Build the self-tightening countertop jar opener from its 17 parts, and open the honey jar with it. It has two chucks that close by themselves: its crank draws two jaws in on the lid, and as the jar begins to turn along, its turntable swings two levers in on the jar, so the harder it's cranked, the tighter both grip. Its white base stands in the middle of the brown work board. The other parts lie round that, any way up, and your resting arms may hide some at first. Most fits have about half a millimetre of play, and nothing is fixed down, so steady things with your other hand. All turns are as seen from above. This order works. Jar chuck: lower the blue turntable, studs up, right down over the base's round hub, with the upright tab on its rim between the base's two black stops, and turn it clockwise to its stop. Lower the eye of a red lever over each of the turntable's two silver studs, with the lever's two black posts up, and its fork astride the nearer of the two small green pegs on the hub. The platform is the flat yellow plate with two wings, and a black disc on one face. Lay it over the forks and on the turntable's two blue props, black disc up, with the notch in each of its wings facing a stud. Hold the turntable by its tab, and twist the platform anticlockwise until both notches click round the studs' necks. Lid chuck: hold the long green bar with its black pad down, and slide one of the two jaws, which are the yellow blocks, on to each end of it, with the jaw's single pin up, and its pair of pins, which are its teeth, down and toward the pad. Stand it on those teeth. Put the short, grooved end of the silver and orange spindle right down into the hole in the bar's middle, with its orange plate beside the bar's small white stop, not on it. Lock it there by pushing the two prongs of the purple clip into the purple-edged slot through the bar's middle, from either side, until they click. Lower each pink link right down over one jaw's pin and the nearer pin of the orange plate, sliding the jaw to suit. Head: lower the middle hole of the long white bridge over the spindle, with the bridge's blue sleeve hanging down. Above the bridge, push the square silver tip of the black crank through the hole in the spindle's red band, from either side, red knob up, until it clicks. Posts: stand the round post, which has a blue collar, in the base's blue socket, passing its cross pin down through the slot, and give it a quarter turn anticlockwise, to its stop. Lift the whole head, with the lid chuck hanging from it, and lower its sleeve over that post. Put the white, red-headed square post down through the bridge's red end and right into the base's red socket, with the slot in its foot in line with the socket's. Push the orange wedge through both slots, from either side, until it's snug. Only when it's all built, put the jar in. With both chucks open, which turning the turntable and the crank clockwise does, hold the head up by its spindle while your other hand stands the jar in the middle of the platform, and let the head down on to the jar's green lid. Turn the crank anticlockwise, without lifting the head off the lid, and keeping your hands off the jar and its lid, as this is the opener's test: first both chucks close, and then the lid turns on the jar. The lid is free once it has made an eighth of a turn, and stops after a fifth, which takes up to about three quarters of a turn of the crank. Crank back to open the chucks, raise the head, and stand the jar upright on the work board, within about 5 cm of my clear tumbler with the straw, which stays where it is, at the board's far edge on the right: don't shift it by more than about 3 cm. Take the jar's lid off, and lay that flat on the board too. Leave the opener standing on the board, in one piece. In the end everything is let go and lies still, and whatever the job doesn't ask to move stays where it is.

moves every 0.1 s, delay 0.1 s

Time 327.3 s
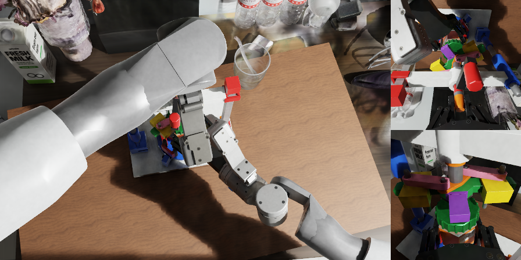C572 R490715327434526570573500569054e603689239 L488675328491596526404498473016e441588254

R497505504
R498506502
R499507500
R499506499
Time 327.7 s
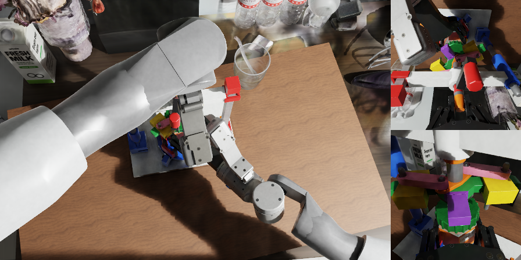C572 R489717328434526570573500569054e601690240 L488675328491596526404498473016e441588254

R500504499
R500502499
R500502499
R500502500
R500502500
R500502500
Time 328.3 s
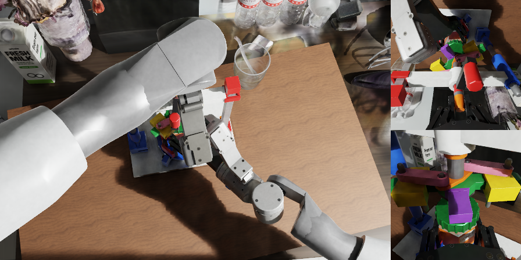C572 R488718328434526570573500569054e601690240 L488675328491596526404498473016e441588254

hold
hold
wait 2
R500504500
R500506499501500501490
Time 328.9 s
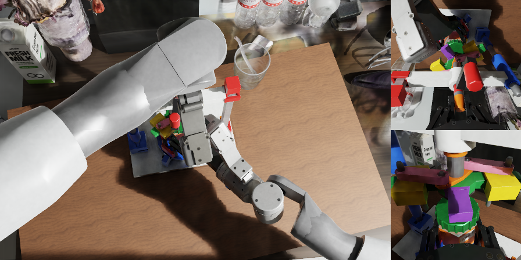C572 R488718328434526570573500569054e601690240 L488675328491596526404498473016e441588254

R501506499
R501508499
R500508499
R500505499
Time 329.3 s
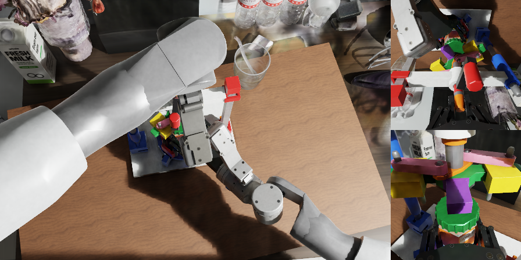C572 R489721328433525570573500569054e601690239 L488675328491596526404498473016e441588254

R500504499
R500504499
R500504499
R500502499
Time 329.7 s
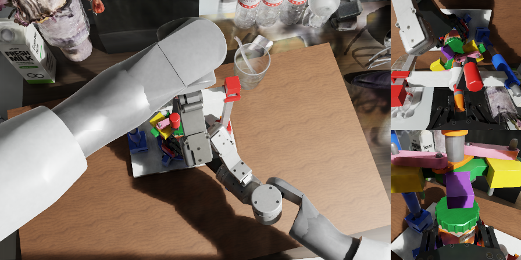C572 R489722328433525570573500569054e600690239 L488675328491596526404498473016e441588254

hold
hold
hold
R500500499500500500518
R500500500500500500518
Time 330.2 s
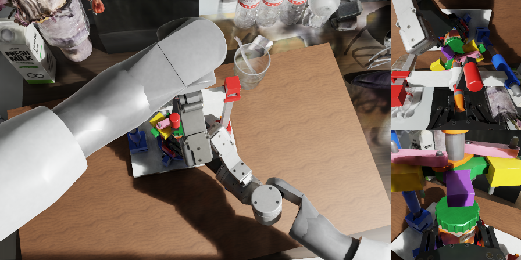C572 R488722328433525570572500569055e600690239 L488675328491596526404498473016e441588254

R501501500499500500514
R501502500
hold
hold
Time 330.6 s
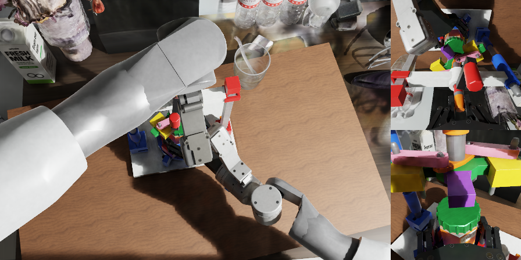C572 R488722328433525570572500569070e601690239 L488675328491596526404498473016e441588254

hold
R507501494
R512501487
R521501476
R528500468
R537499464500494497460
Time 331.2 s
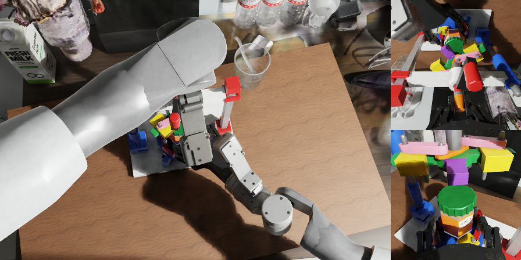C572 R495722321433525570572501569070e608686236 L488675328491596526404498473016e441588254

R542495464499487496460 Le505495497
R541484490498478493467 L500504500e506496498
R536475514498471491486e534449527 L500507500
R535464536501470491495e516464535 L500513499
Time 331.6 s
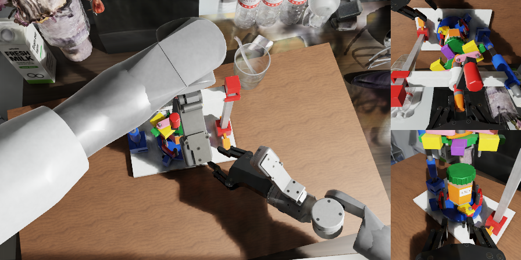C572 R509719311419532549552500585029e624670237 L488675329491596526404499473016e442587254

R533464542500470491500 L500517499
R528465547501471492500 L500519499
R523465548501471492500 L500518499
R508476538500475493500 L500514498
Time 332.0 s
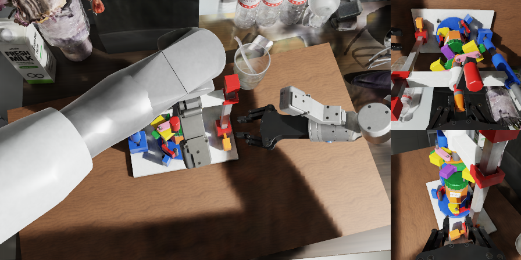C572 R521707324410544506507499600027e623662253 L488681329491596526404499473016e443589255

R496483530500480495500 L501510498
R486496515500488498500 L501505499e497506503
R482503507501496499500 L501503499e497506503
R490506500e496496507 L501502499
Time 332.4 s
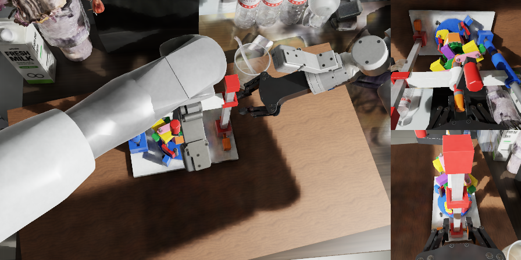C572 R519703332414549485482499598027e610663270 L488684329491596526404498473016e442591256

R496501500e501494504
R502500501
hold
hold
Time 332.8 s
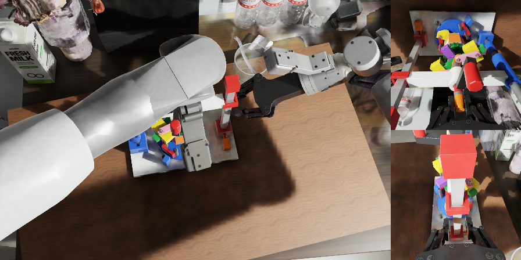C572 R518704332415550484481499598027e609663272 L488684328491596526404498473016e442592257

hold
L500503499
L500505499
L500506500
L500506500
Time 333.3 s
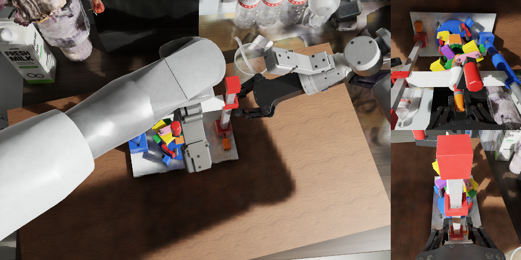C572 R518704332415550484481499598027e609662272 L488685328491596526404499473016e442592257

L500506500
L500507500
L500507500
L501507499
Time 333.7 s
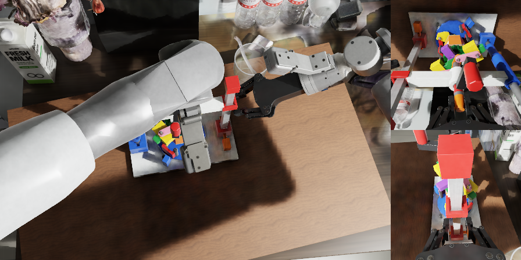C572 R518704332415550484481499598027e609662272 L488688329492596526404499473016e442593257

L501504499
L500500500
hold
hold
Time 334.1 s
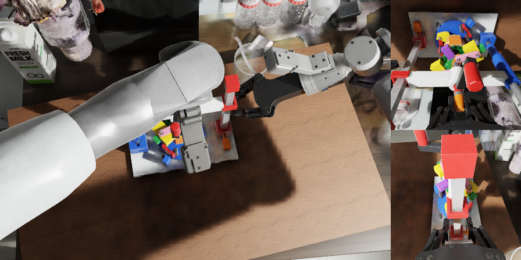C572 R518704332415550484481499598027e609662272 L488688329492596526404499473016e442593258

hold
hold
L500500500500500500518
L500500500500499500518
L500501500500500500514
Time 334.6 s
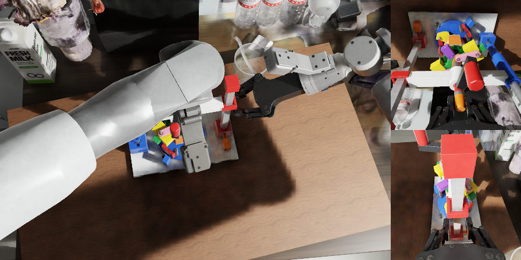C572 R518704332415550484481499598027e609662272 L488688329491596526404499473025e442593258

hold
hold
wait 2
L501493497
L501486495
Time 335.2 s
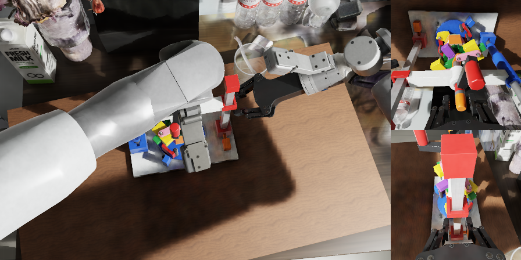C572 R518704332415550484481499598027e609662272 L488688329491596526404499473033e442593257

L502477494501505499500
L501475493501510499500
L499478491502519499500
L497483489502526499500
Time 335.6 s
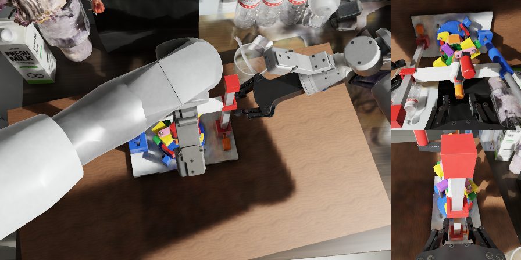C572 R518704332415550484481499598027e609662272 L489680326495596528401499485033e438589254

L495488486501528499500
L496490486501528498500e464509490
L496493486501528498500e463516492
L497496486501528498500
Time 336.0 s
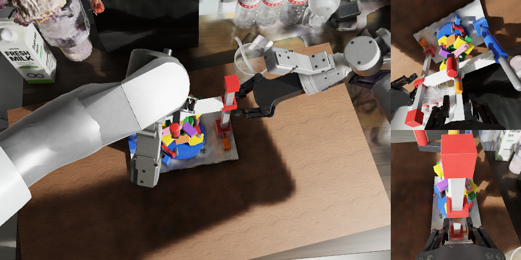C572 R518704332415550484481499598027e609662272 L487675321507595530404499527033e426590248

L497498485500528498500
L497499485500528497500
L498501487500528497500
L500503487500528497500e481527498
